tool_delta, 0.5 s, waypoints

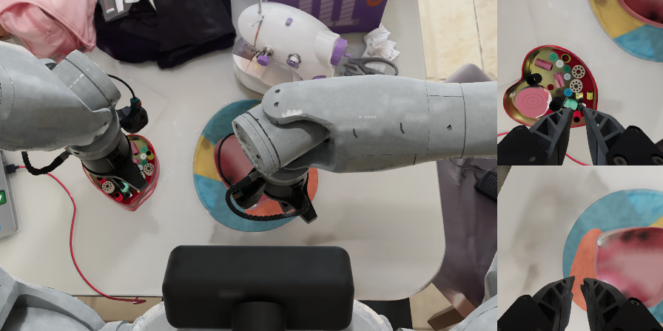R 15 832 288, 0 100 0, -52 0 85, 13. L -241 814 317, 0 100 1, 74 0 -67, 12. Camera 886, -5 92 38, 100 5 0

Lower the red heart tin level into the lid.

R443451485500500500501 L509523514500499500499
